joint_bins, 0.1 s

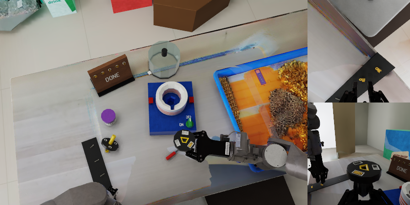R joints 4 75 -57 -110 46 -41 17, 313 -111 163, 44 90 1, 90 -44 0, 20. L joints -94 44 128 -131 1 39 -55, 236 151 32, 3 2 -100, -70 72 0, 21. Camera 160 26 985, 34 -11 -93, -31 -95 0

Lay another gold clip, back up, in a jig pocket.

128 128 128 128 128 128 128 0 129 127 128 129 128 128 129 79
